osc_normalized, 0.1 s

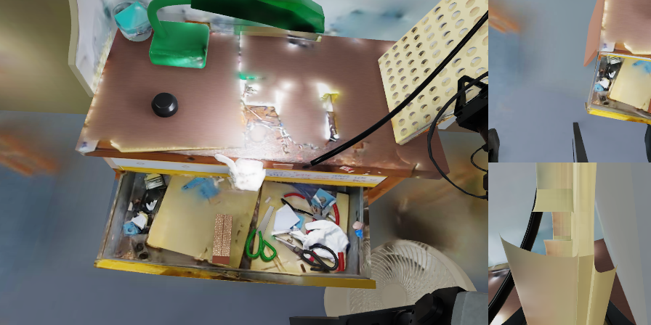R 379 -494 167, 98 -13 -14, -16 -94 -29, 33. L 272 354 308, 47 -1 -88, -1 -100 1, 98. Camera 67 -9 545, 45 -12 -89, -13 -99 7

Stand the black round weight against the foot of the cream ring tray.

[-0.031, 0.007, 0.000, 0.000, 0.000, 0.000, -0.01, 0.000, 0.000, 0.000, 0.000, 0.000, 0.000, -1.00]
